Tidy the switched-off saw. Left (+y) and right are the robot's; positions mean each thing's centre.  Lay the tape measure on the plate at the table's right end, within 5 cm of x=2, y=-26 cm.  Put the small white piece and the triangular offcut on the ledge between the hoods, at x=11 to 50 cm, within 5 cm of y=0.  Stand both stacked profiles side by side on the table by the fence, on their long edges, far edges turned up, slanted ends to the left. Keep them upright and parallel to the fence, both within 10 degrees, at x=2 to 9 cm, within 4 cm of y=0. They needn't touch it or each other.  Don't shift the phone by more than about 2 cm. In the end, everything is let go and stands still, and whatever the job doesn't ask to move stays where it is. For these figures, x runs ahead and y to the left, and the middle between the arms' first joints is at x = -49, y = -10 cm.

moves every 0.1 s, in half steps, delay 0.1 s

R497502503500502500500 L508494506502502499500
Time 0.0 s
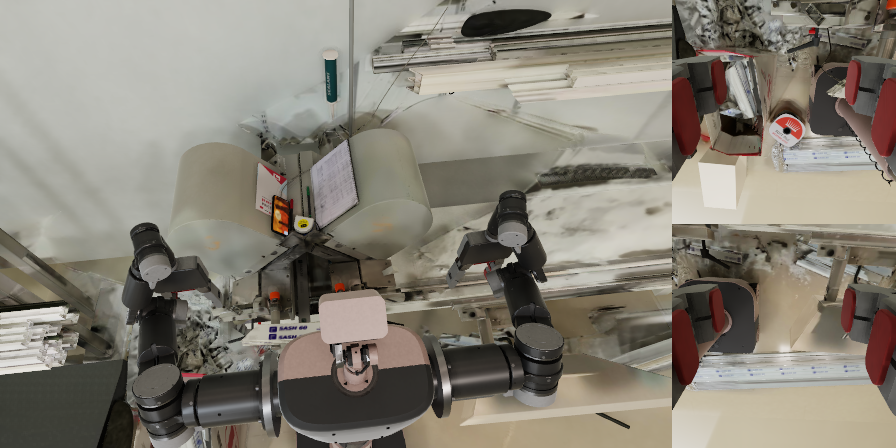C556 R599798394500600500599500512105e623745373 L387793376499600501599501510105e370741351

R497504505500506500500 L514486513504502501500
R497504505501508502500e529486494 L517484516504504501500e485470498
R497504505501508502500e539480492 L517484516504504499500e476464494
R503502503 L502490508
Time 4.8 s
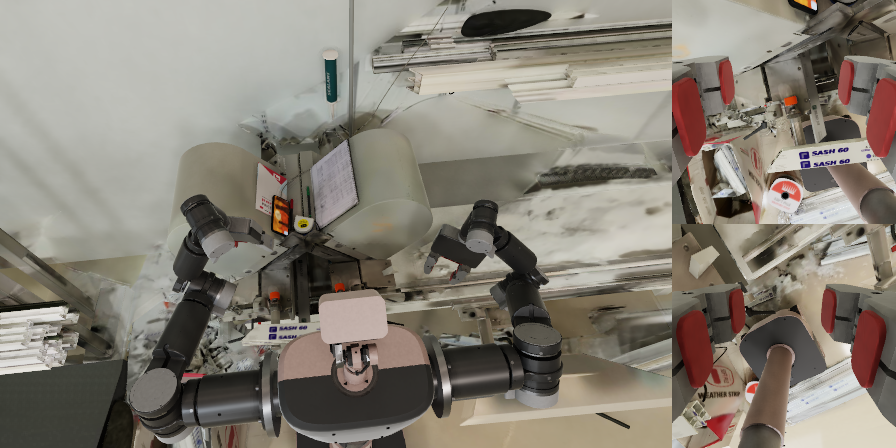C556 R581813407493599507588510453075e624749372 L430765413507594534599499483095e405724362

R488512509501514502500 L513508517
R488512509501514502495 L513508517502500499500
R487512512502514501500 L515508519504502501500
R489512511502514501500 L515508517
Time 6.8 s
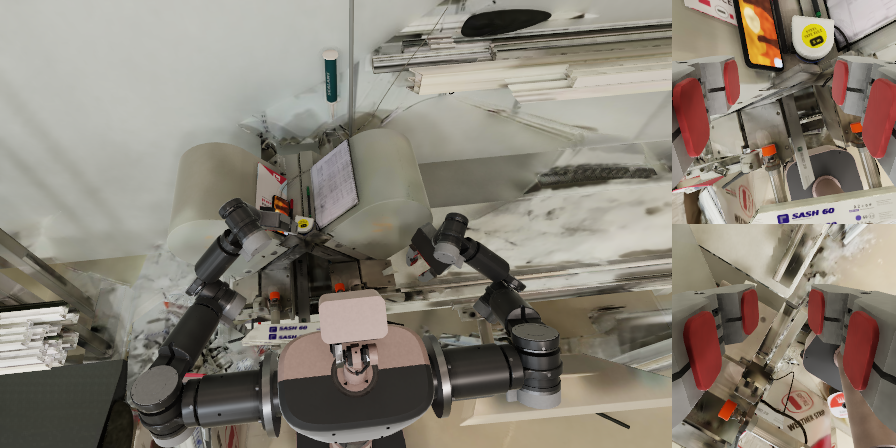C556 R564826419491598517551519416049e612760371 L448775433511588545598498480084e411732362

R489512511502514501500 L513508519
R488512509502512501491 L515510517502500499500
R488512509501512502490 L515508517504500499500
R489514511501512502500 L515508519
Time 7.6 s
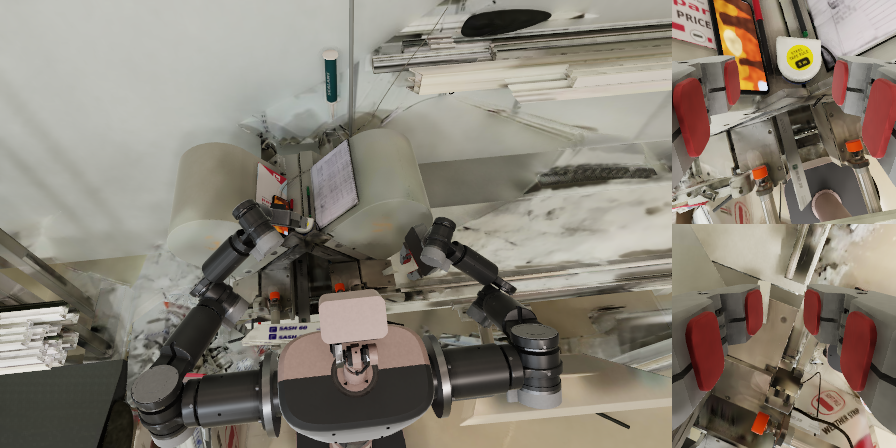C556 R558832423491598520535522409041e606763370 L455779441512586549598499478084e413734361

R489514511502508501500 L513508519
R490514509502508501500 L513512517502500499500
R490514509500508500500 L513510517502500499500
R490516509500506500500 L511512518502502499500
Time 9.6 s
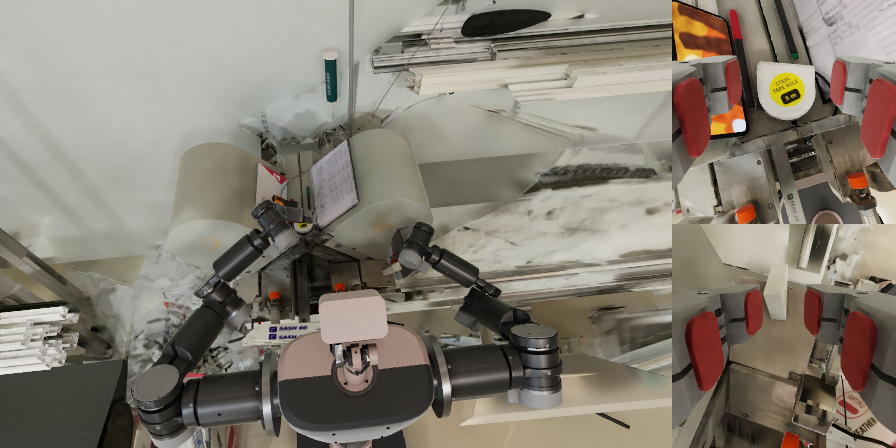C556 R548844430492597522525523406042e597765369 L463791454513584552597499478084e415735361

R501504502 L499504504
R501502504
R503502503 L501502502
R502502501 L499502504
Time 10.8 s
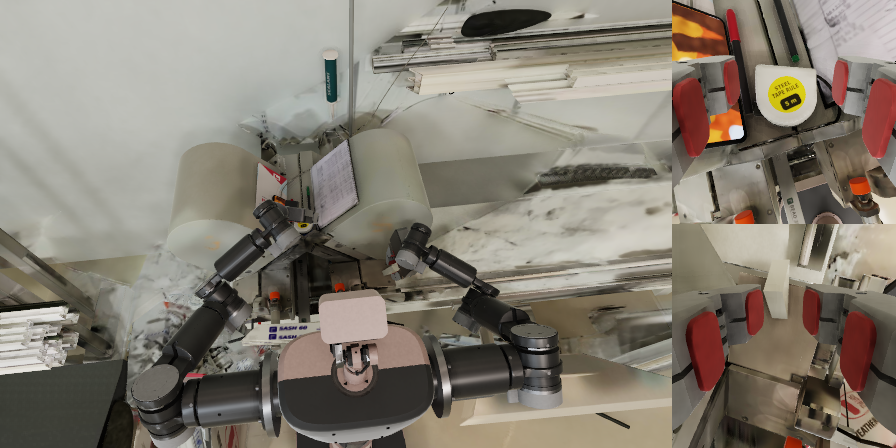C556 R546846430492597521525523406040e596766368 L463794456513584552597499478085e416735361

R503502503 L501502502
R502502501e495506495 L499502502
Re495506495
hold
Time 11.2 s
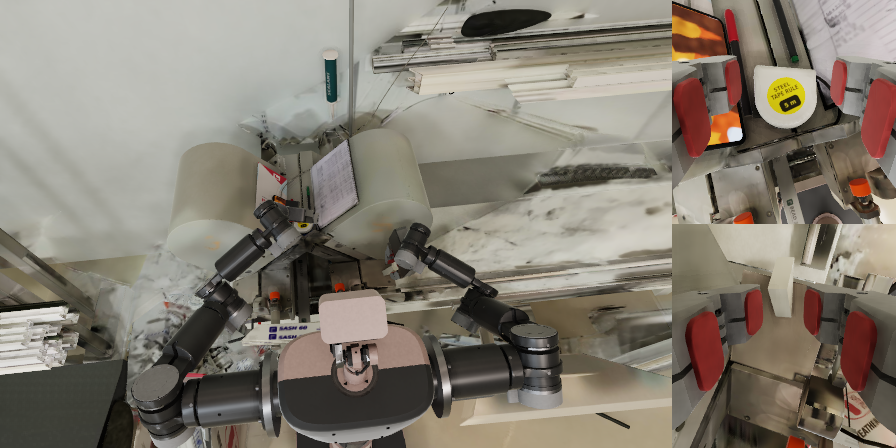C556 R545846431491597522525524406041e595766368 L464794456513584552597498478084e416735361

R505500503
R505500503
hold
hold
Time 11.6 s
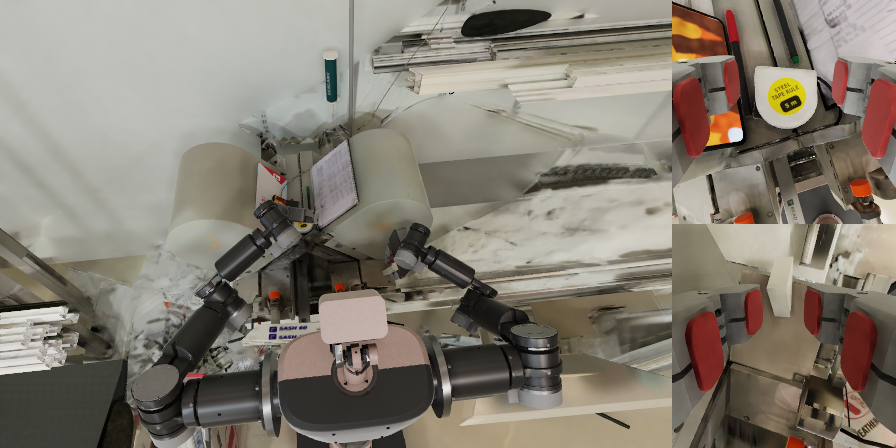C556 R545846431492597522525523406042e594766368 L463794457513584552597499478085e416735361

hold
hold
hold
hold
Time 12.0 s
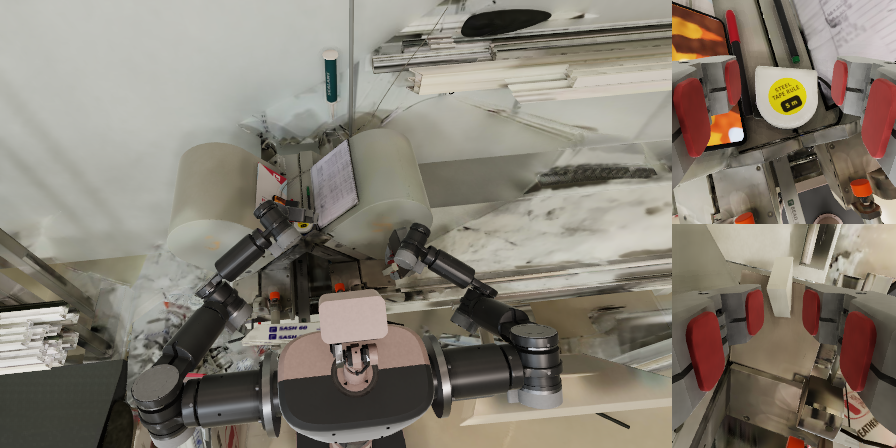C556 R545846431492597522525523406041e594766368 L463794457513584553597499478083e416735361

hold
hold
hold
hold
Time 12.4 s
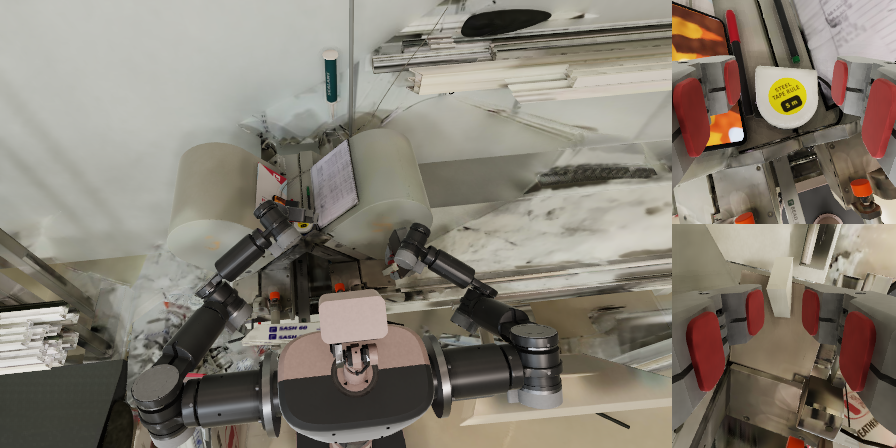C556 R545846431492597522525523406040e595766368 L463794457513584552597499478085e416735361

hold
hold
hold
hold
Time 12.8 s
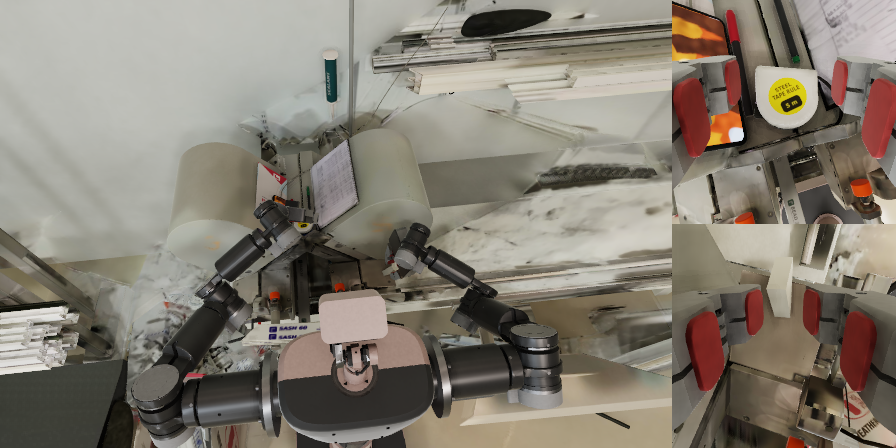C556 R545846431492597522525523406040e595766368 L463794457513584552597499478083e416735361

hold
hold
hold
hold
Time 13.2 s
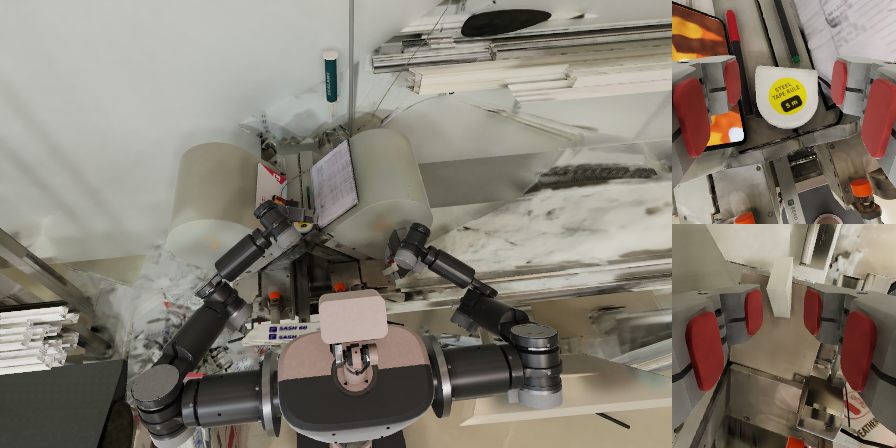C556 R545846431492597522525523406041e595766368 L463794457513584552597499478084e416735361

hold
hold
hold
hold
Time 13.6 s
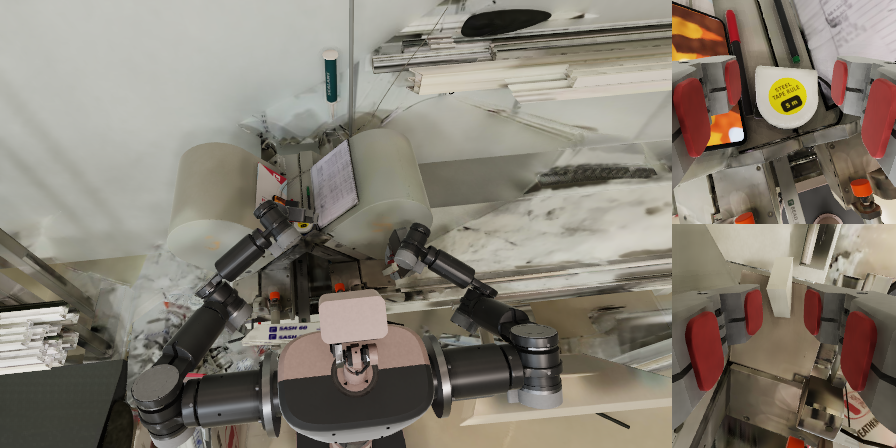C556 R545846431492597522525523406042e595766368 L463794457513584552597499478083e416735361

hold
hold
hold
hold
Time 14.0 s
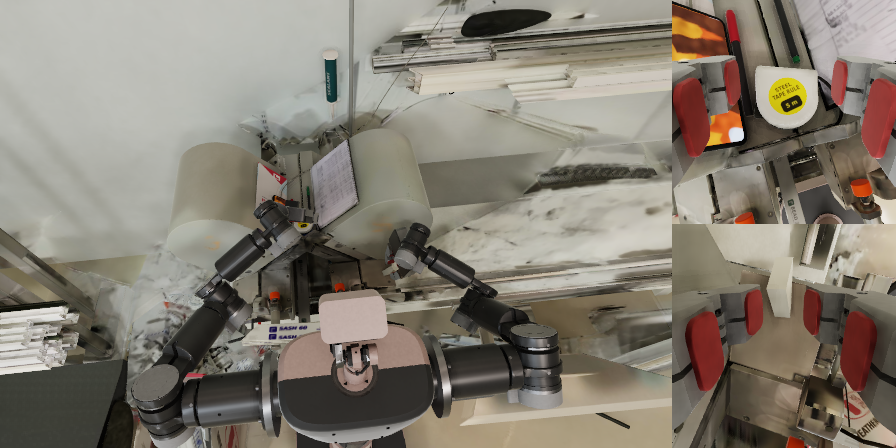C556 R545846431492597522525523406042e595766368 L463794457513584552597499478085e416735361

hold
hold
hold
hold
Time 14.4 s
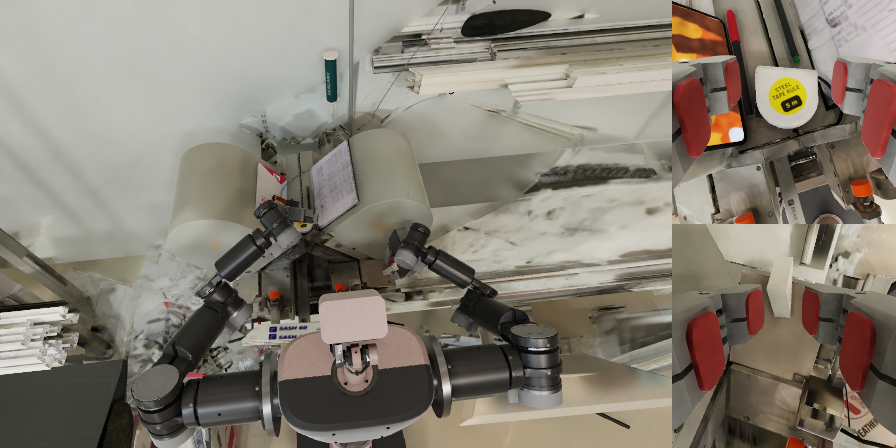C556 R545846431492597522525523406040e595766368 L463794457513584552597499478083e416735361

hold
hold
hold
hold
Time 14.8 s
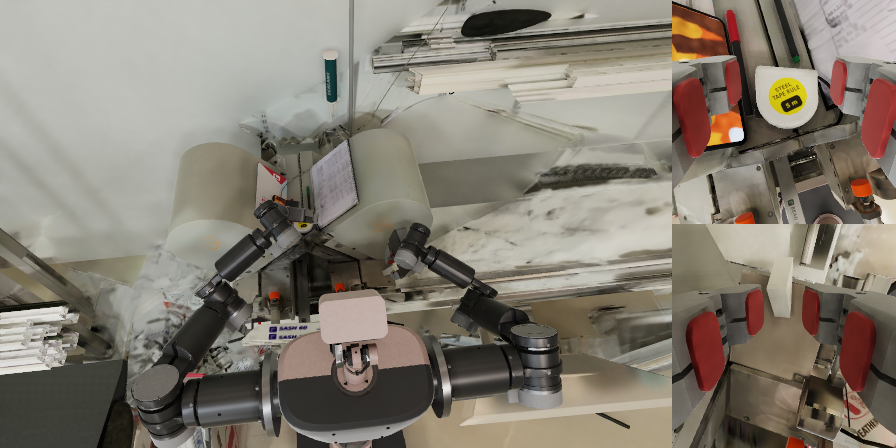C556 R545846431492597522525523406039e595766368 L463794457513584552597499478084e416735361

hold
hold
hold
hold
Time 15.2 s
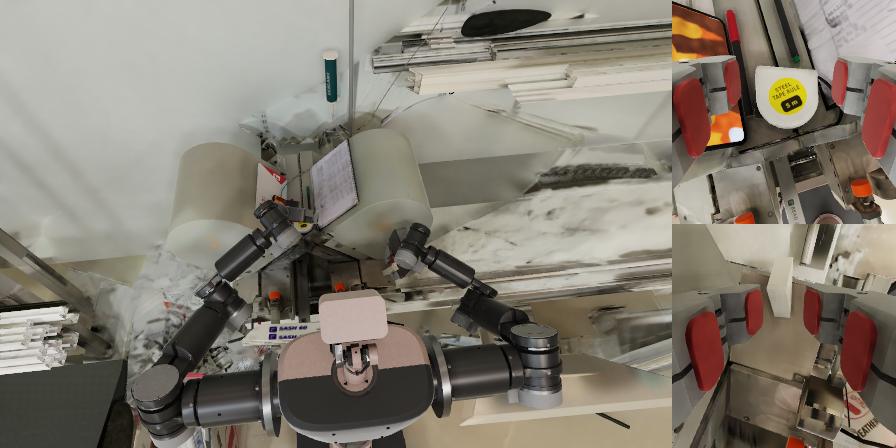C556 R545846431492597522525523406040e595766368 L463794457513584552597499478083e416735361

hold
hold
hold
hold
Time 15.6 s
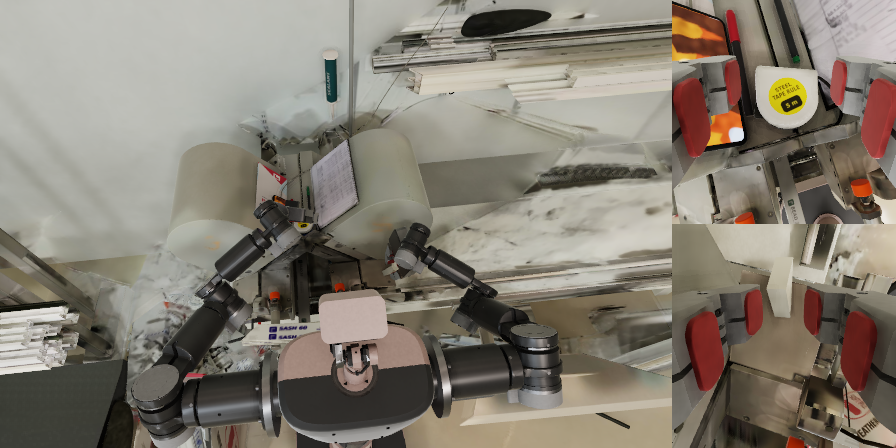C556 R545846431492597522525523406042e595766368 L463794457513584552597499478084e416735361

hold
hold
hold
hold
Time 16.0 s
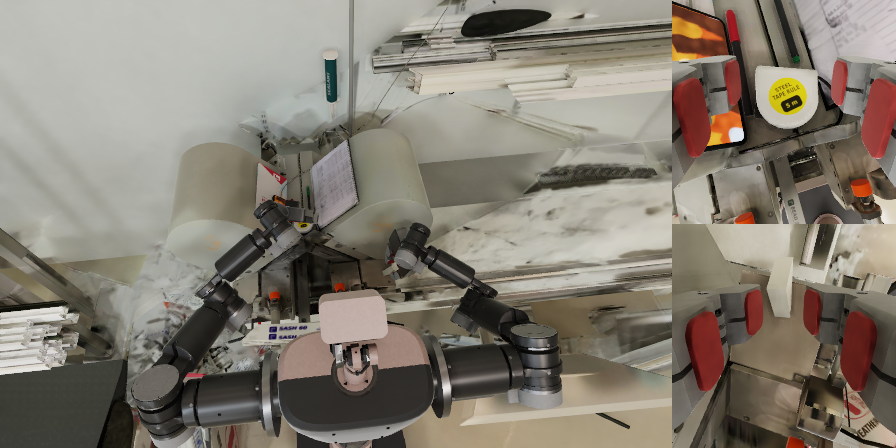C556 R545846431492597522525523406042e595766368 L463794457513584552597499478083e416735361

hold
hold
hold
hold
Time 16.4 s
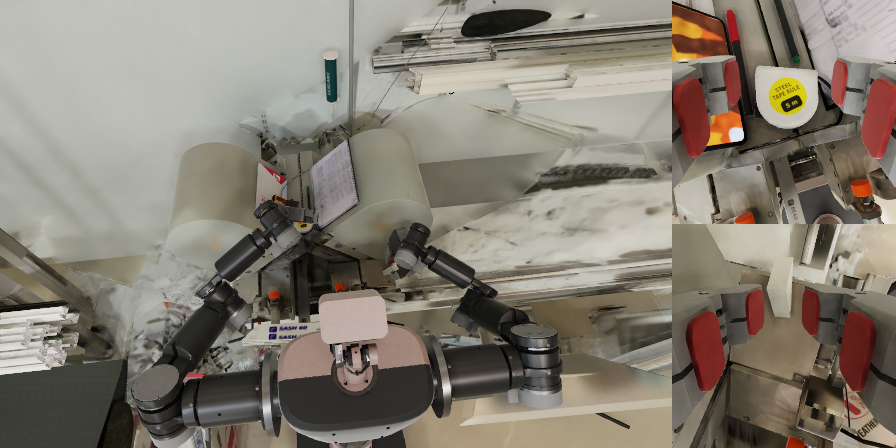C556 R545846431492597522525523406040e595766368 L463794457513584552597499478085e416735361

hold
hold
hold
hold
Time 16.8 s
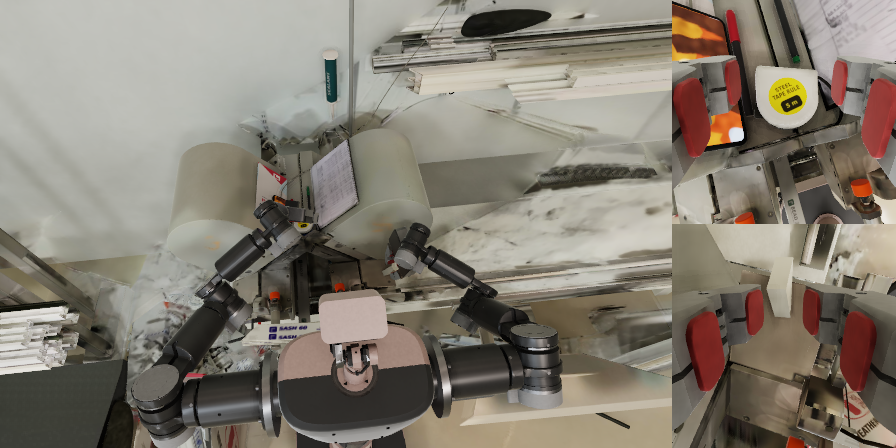C556 R545846431492597522525523406040e595766368 L463794457513584552597499478083e416735361

hold
hold
R502508506 L502510501
R503516510 L503520503502500501500
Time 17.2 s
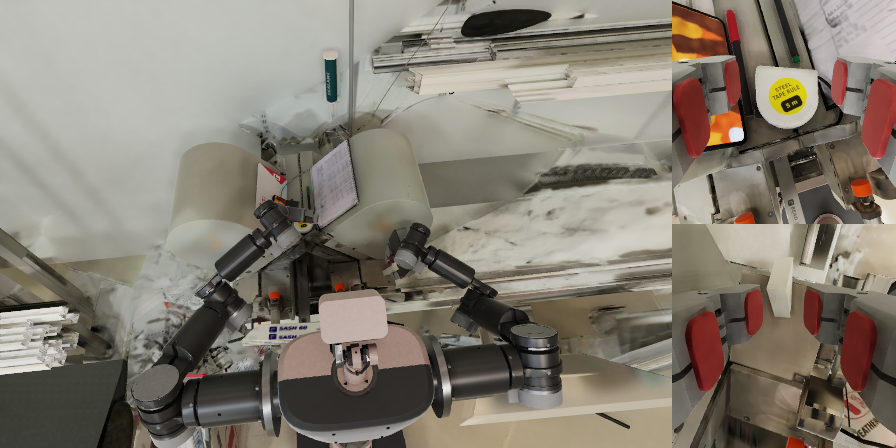C556 R546847431492597522525523406040e595766368 L463795457513584553597499478085e416736361

R503518512500502500500 L503526503
R503518512 L501526502
R503516512 L501522502500500500494
R503516512500502500500 L500520500500500500492
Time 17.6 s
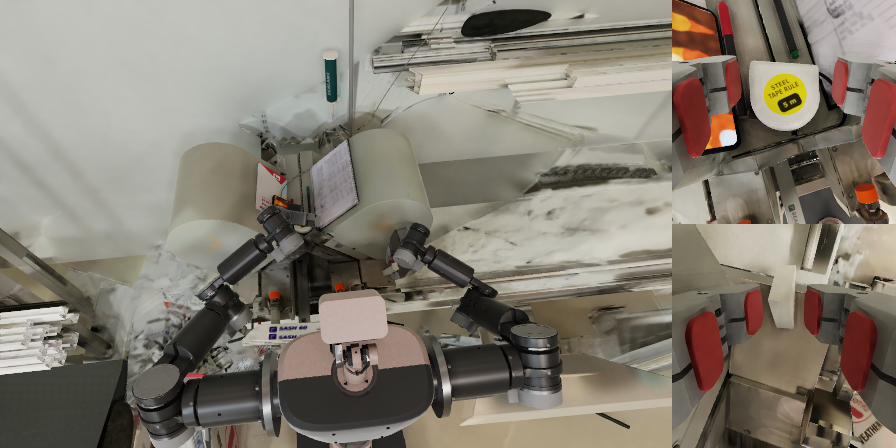C556 R547851434492597522524523406042e594766368 L464800457513584553597500477071e416739360

R500514508 L500518500
R501512502 L500516500
R500512500 L500512500
R500512500 L500512500
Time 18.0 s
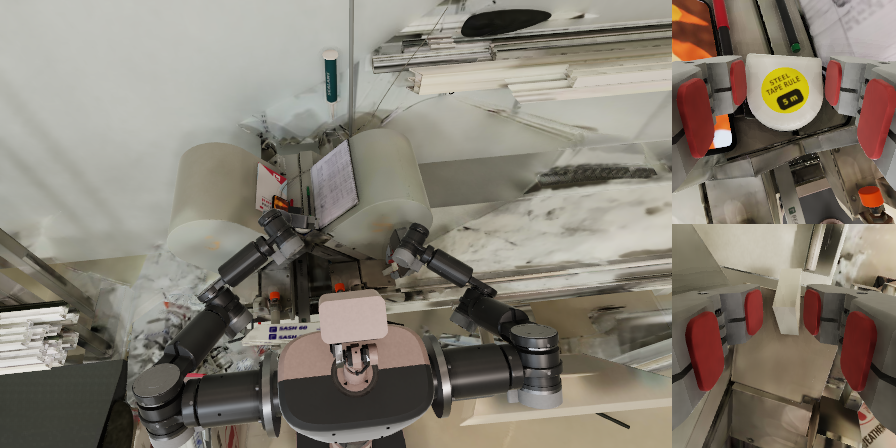C556 R547854435492597522523523405042e594766368 L464803457513583554597500477076e416741360

R502512499 L498508501500498500492
R500510500 L499504498500498500492
R500510500 L499506498499500498490
R500510500 L500506500499500498490
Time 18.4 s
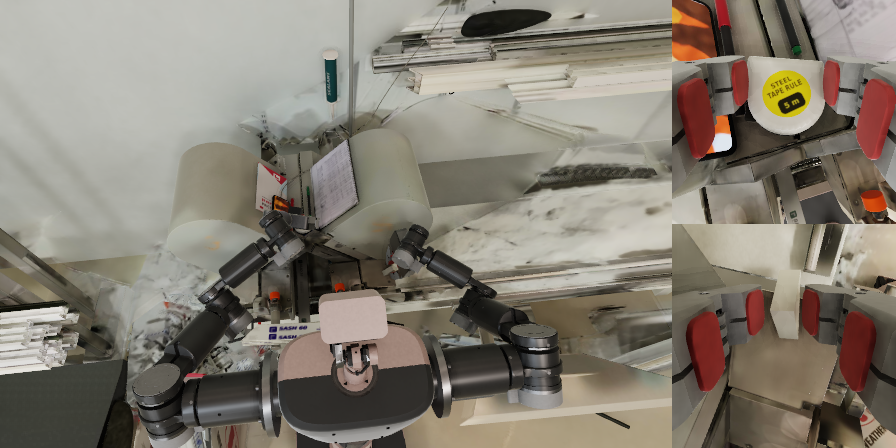C556 R547856435492597522523523405040e594766368 L464803458513583555597500477064e416742360

R502510499500500500487 L499506498498500501507
R500506500500500500486
R499504498500500500486
R498500499500500500489
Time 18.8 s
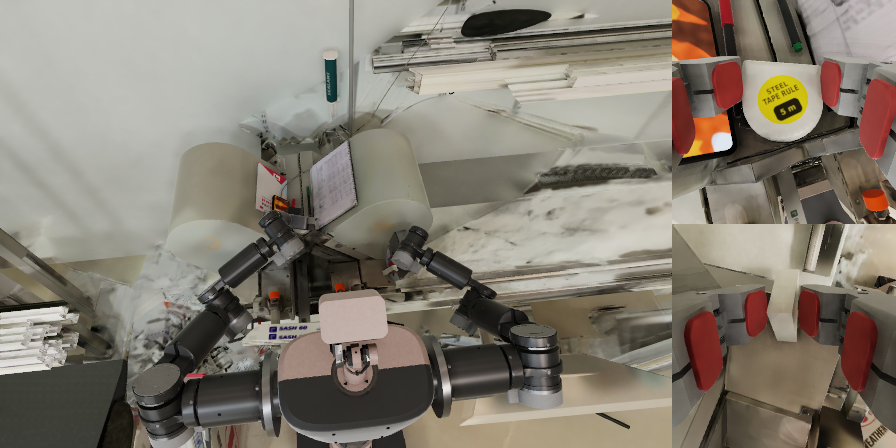C556 R547857435492597522523523405022e594767367 L464804458513583554597500477057e416742360

hold
hold
hold
hold
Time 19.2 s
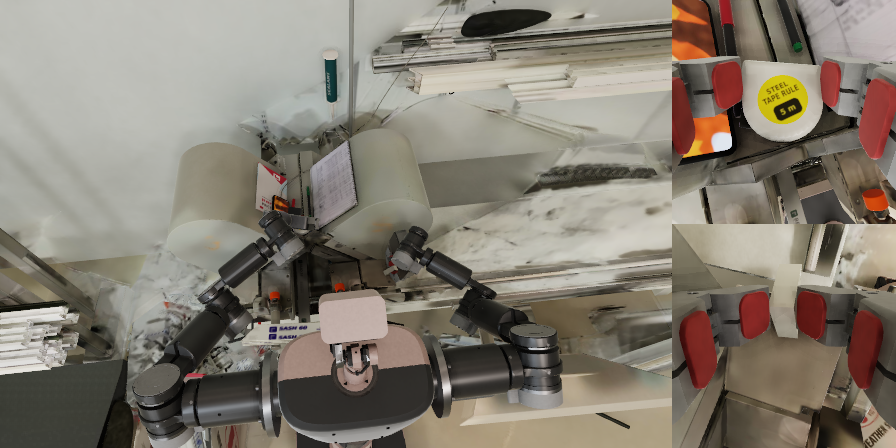C556 R547857435492597522523523405016e594767367 L464804458513583554597500477057e416742360

L500492500501500498500
L500484500
L500484500502502499500
L500482500
